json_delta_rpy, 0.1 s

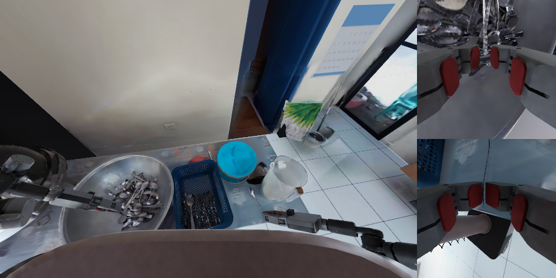R 258 -313 18, 28 65 -70, 29 -76 -59, 6. L 272 485 101, 0 -60 -80, -4 -80 60, 25. Base. Head 0 50. Camera 78 0 922, 63 0 -77, 0 -100 0

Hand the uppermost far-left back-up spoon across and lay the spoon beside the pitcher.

{"right": {"position": {"x": 0.0, "y": 0.1, "z": -0.9}}, "left": {"grip": 0.34}}
